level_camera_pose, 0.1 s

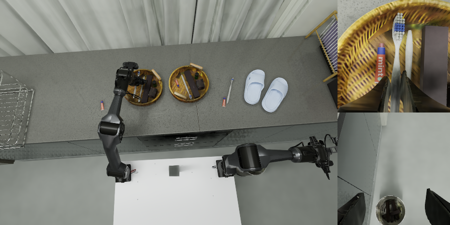R 665 868 99, 66 74 10, 15 0 -99, 60. L -221 940 527, 6 92 40, 99 0 -14, 9. Camera 1017, -3 94 33, 100 3 0
R666717275566574510515500401060 L445735382506592540599500486009

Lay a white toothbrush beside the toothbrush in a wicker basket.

L444741382507592540599500483002
